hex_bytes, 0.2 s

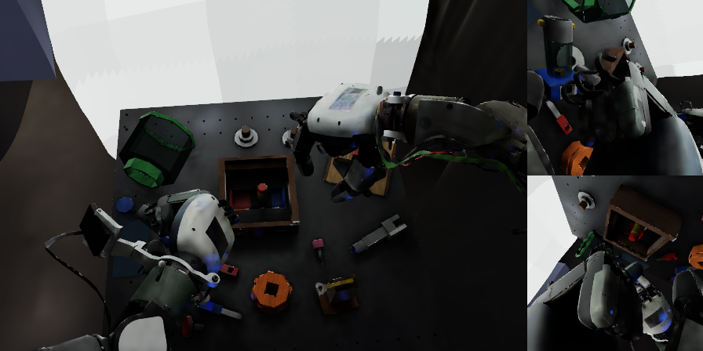R 83 554 315, -54 66 -53, 69 -2 -73, 38, tips 40 101 67, 42 38 74, 23 74 2, 36 73 -13, 47 71 -29. L -137 614 260, -32 90 29, 56 -7 83, 33, tips 35 -100 77, 32 -40 80, 25 -73 17, 41 -70 5, 56 -67 -8. Camera 690, 0 86 50, 100 0 0

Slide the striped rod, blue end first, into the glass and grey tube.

7EF6CE8938087E87D5A358008008008008008008008008008008008008008008007E38007BC7CB8C58B6FFF800800800800800800800800800800800800800800800
